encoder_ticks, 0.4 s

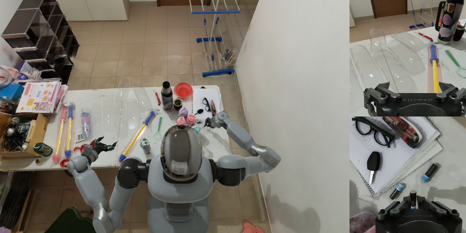R joints -40 39 -18 101 138 -9 63, 474 -223 54, 31 19 -93, -64 -68 -35, 14. L joints 110 -69 -90 -113 -13 27 68, 299 470 197, 76 -29 -58, -36 -93 0, 102. Camera -190 14 1410, 48 1 -88, 0 -100 -1
1598,2487,1846,3202,3618,1948,2765,14,3302,1264,1018,765,1904,2359,2822,102

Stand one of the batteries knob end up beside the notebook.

1523,2417,1808,3296,3433,1942,2603,0,3302,1264,1018,765,1904,2359,2822,102
